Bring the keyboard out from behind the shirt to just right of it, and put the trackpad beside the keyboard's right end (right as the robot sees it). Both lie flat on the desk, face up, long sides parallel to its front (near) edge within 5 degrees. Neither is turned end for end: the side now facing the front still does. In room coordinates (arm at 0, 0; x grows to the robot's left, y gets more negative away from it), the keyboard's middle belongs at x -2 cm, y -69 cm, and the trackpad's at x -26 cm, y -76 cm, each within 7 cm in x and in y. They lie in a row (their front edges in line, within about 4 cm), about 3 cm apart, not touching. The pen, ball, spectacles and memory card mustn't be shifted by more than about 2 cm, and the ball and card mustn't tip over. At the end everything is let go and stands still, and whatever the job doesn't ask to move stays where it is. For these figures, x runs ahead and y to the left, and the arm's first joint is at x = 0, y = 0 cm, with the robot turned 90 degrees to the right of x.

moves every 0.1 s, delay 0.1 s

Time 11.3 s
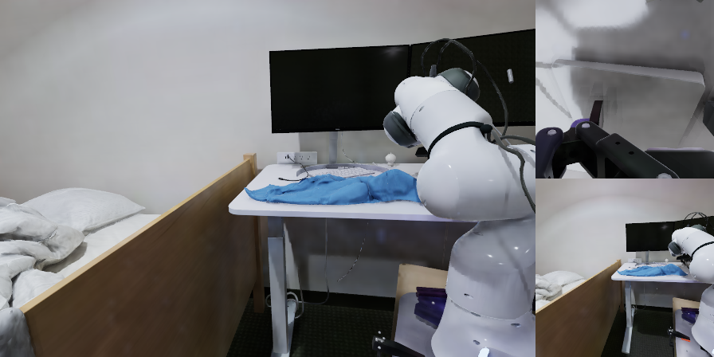C514 R698576530549587510453516587088e602505424

R496503500
R496503500
R496503500
R496503500
R496503500
R496503500
R497500497
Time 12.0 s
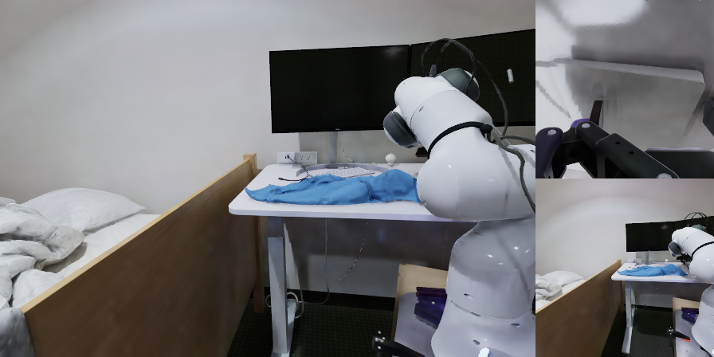C514 R698576530549587511453516587088e602505424

R499498494
R500498492
R500497490
R501497487500498502500
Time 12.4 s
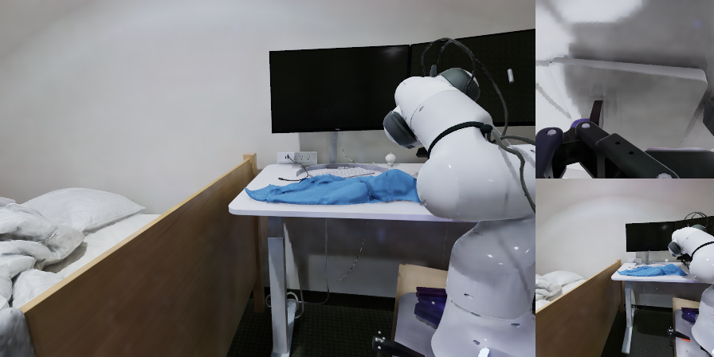C514 R699576530549586511454515587088e602504424

R501497485500496502500
R502497483499493501500
R501498481499491501500
R501498479499490501500
